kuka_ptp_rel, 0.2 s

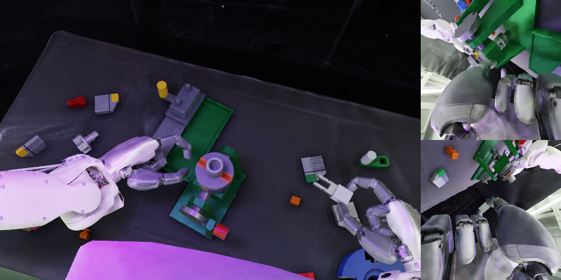R joints 54 -84 2 116 -64 -35 7, 395 -196 164, 35 82 -45, -92 39 1, 21, tips -42 -79 197, -41 -109 199, -21 -75 99, -2 -79 92, 15 -87 82. L joints 86 -59 -37 105 -51 -37 12, 409 108 114, 11 -85 -51, 98 18 -8, 22, tips -44 81 196, -43 111 196, -20 75 102, 0 77 96, 19 83 84. Camera 187 3 796, 38 9 -92, 24 -97 0

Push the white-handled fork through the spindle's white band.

R: PTP_REL {A1 -0.62, A2 1.56, A3 -0.55, A4 -0.40, A5 -0.35, A6 -1.41, A7 -0.71}
R: GRIP(0.0)
L: GRIP(24.0)
